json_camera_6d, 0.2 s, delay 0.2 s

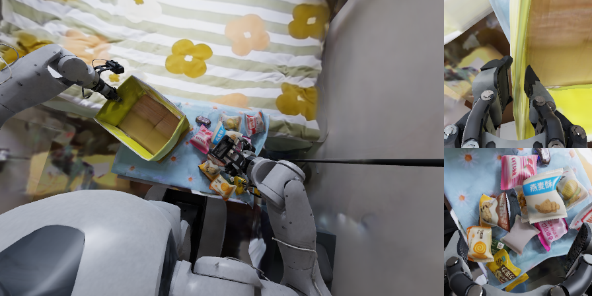R 28 19 634, -49 -28 82, 62 -78 11, 121. L -470 -223 795, 9 17 98, 83 53 -17, 13. Camera 868, 0 -14 -99
{"right": {"position": [0.028, 0.019, 0.634], "rotation": [-0.608, -0.565, -0.558, 0.623, -0.775, 0.106], "gripper": 0.121}, "left": {"position": [-0.470, -0.223, 0.795], "rotation": [0.553, -0.828, 0.093, 0.828, 0.533, -0.172], "gripper": 0.013}}

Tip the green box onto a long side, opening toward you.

{"right": {"position": [0.024, 0.040, 0.640], "rotation": [-0.650, -0.530, -0.544, 0.567, -0.815, 0.116], "gripper": 0.121}, "left": {"position": [-0.472, -0.222, 0.729], "rotation": [0.461, -0.859, -0.222, 0.862, 0.493, -0.116], "gripper": 0.000}}
